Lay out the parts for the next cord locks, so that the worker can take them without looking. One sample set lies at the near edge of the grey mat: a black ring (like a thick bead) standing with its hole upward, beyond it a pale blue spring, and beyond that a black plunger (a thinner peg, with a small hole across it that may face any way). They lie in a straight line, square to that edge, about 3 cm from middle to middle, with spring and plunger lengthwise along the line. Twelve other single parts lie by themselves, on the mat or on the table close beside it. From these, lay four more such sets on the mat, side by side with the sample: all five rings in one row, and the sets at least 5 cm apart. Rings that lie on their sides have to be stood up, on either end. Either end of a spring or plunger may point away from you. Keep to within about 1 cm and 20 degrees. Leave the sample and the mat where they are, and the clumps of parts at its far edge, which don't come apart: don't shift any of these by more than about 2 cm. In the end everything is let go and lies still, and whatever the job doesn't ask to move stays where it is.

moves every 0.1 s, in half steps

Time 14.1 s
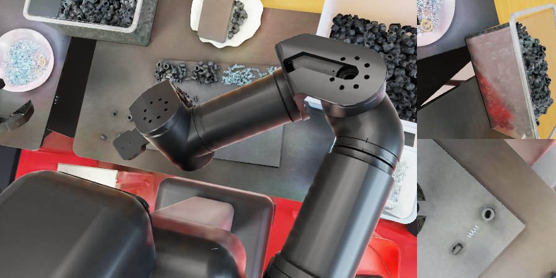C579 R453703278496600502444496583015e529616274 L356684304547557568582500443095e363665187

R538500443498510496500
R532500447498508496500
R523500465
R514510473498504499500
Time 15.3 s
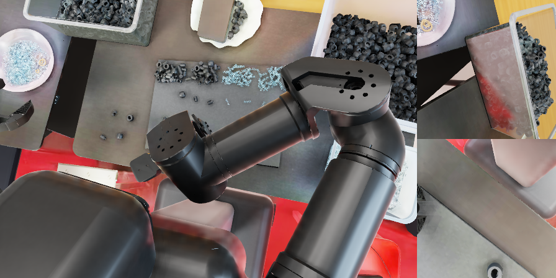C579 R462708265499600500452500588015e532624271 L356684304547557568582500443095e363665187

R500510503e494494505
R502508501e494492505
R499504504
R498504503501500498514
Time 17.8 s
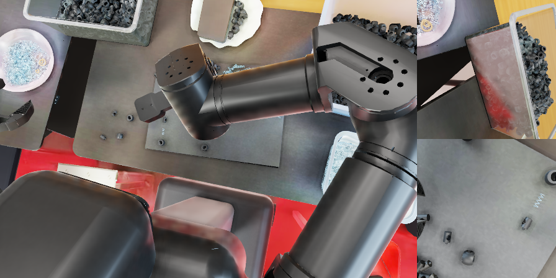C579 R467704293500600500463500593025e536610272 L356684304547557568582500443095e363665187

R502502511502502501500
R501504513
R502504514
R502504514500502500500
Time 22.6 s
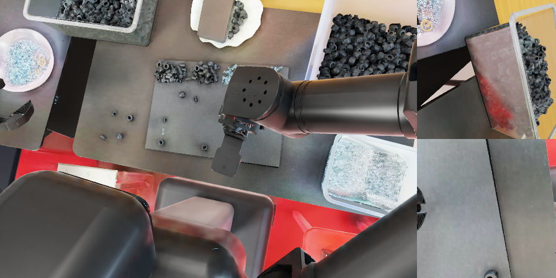C579 R490704279499600500405500531008e555591257 L356684304547557568582500443095e363665187

R520510492500482500500
R516516494502480501500
R517516493500482500500
R513514495500486500500
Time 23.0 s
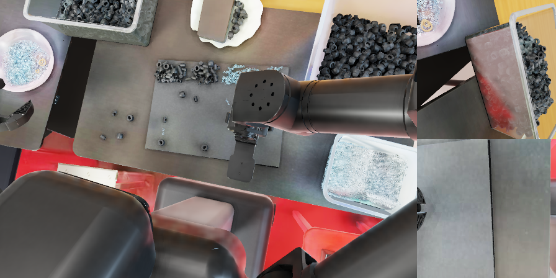C579 R493707277499600500402499518008e556590257 L356684304547557568582500443095e363665187

R510508500501492498500
R504508501
R502510501500496500500
R502514501
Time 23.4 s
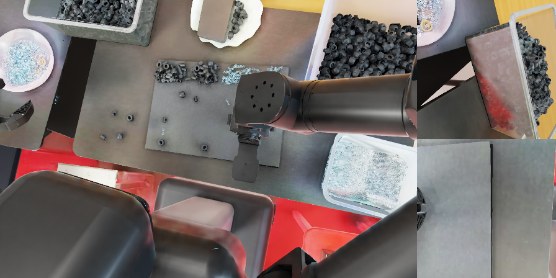C579 R493708277499600500401499515008e555591257 L356684304547557568582500443095e363665187

R502514501
R500510500
R500508500
R502506501500498500514
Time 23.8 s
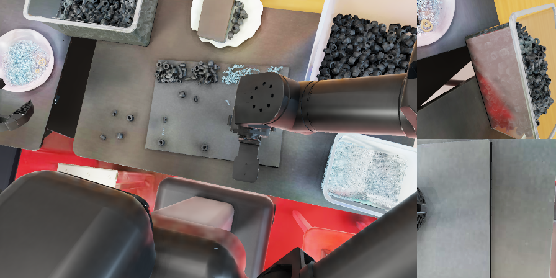C579 R493710277499600500401499514009e555591258 L356684304547557568582500443095e363665187

R502504501500498500510
R502502501500500500508
hold
hold
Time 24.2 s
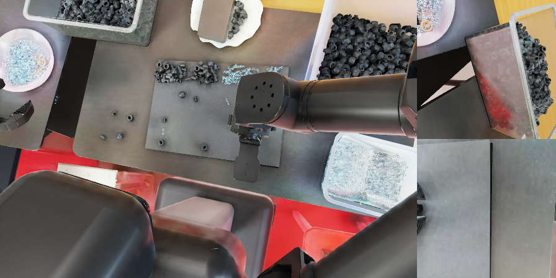C579 R494710277499600500401499514017e555591258 L356684304547557568582500443095e363665187

hold
R500486503
R500472503500504500500
R509464529501518498500
R517468546500526500500
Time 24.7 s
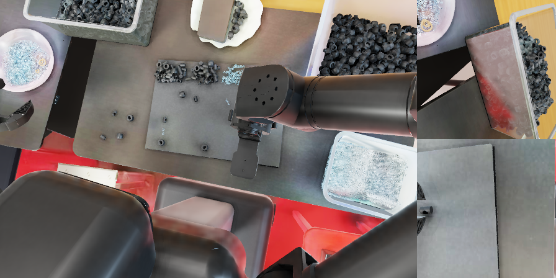C579 R495706280499600499402500522017e556589256 L356684304547557568582500443095e363665187

R513478544503520500500
R513490536503516500500
R513496534500516500500
R513498536500516500500
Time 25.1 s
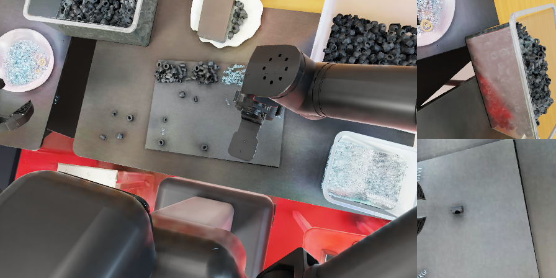C579 R498704287500600500406500534017e557589255 L356684304547557568582500443095e363665187

R509498529500512500500
R508498520500510500500
R507498515500506500500
R504502512500506500500
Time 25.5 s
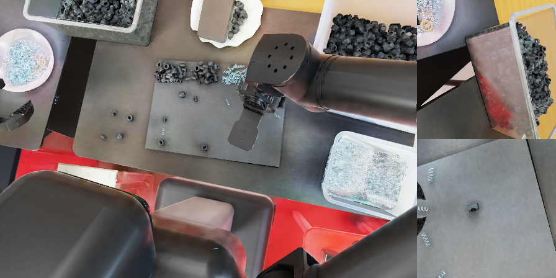C579 R499704291500600500408500539017e557589255 L356684304547557568582500443095e363665187

R502504511500508500500
R503504510500506500500
R503504510500506500500
R503504510500506500500
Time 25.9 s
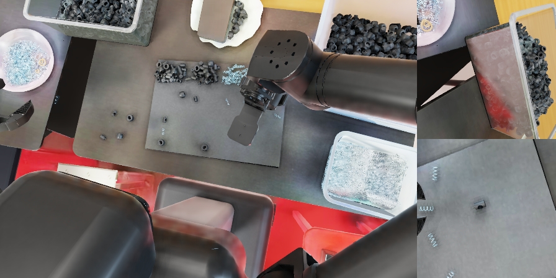C579 R500705293500600500410500543017e557590256 L356684304547557568582500443095e363665187

R500504507
R499502504
hold
hold
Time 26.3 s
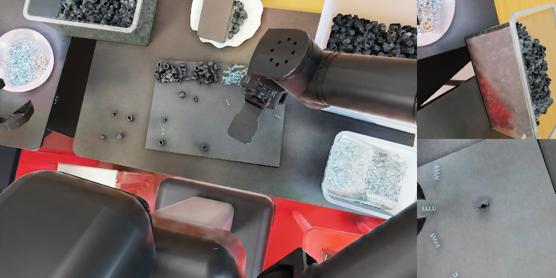C579 R501705294500600500410500544017e556591256 L356684304547557568582500443095e363665187

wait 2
R496512495
R492528490499498502500
R496528492
R502522497
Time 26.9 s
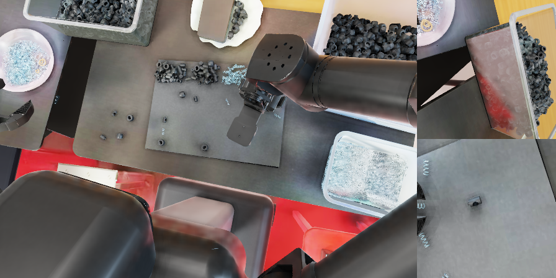C579 R499709293499600500410499544017e556593257 L356684304547557568582500443095e363665187

R503514500
R501510498
R502504501500500500494
R502502501500500500494
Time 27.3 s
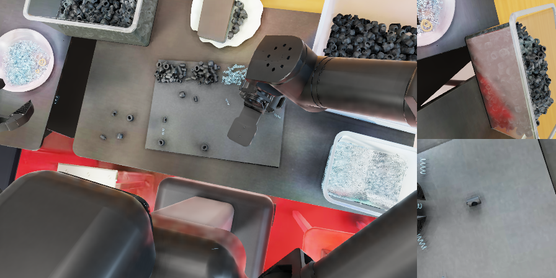C579 R499711293499600500410499544016e555594258 L356684304547557568582500443095e363665187

R503500500501500498491
R503500500501500498492
R501500498500498500494
R503500500500498500495
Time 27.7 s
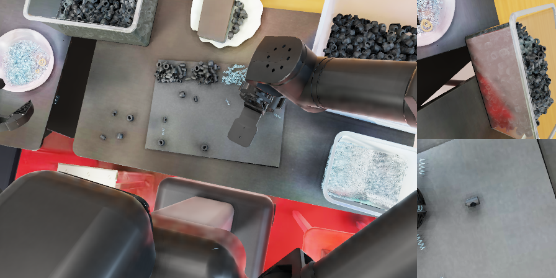C579 R499711292499600500410499543005e555594258 L356684304547557568582500443095e363665187

R503500502500500500495
hold
hold
R500486500500500500504
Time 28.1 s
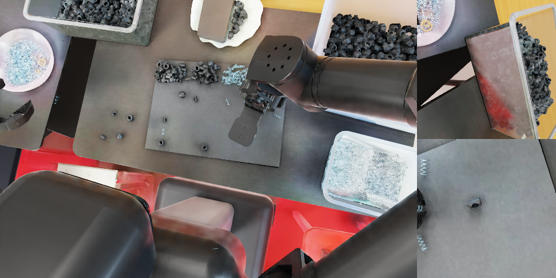C579 R500710293499600500410499543005e556593258 L356684304547557568582500443095e363665187

R500474500
R497466498
R496464499
R496478499
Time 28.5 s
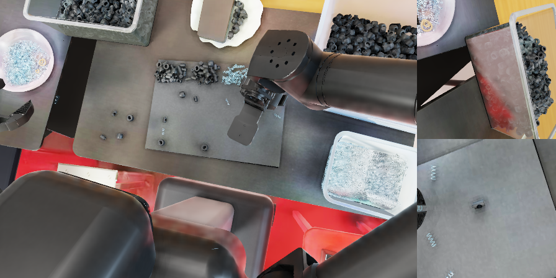C579 R500705293499600500410499543005e557590256 L356684304547557568582500443095e363665187

R497492500
R498498496
R498498496
R497498498
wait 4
R491500471500490500500
R483500444500482500500
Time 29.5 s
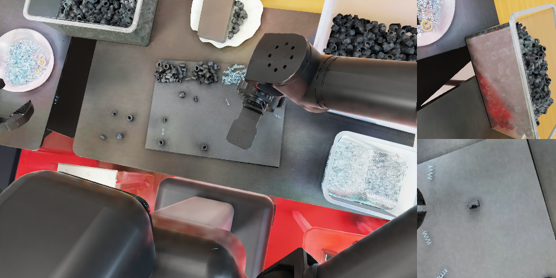C579 R498704290499600500408499539005e557590255 L356684304547557568582500443095e363665187

R479500429500478500500
R480500432500476500500
R482500436500478500500
R489500456500486500500
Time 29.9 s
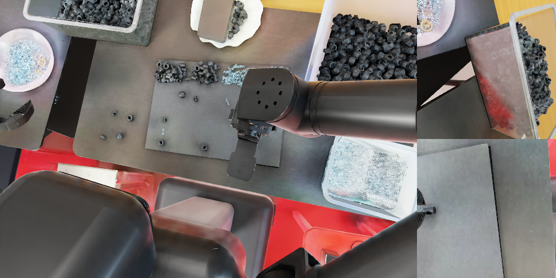C579 R494704277499600500403499525005e558589254 L356684304547557568582500443095e363665187

R491510467500488500500
R494516474500488500500
R492518473497490500500
R493514478500492500500
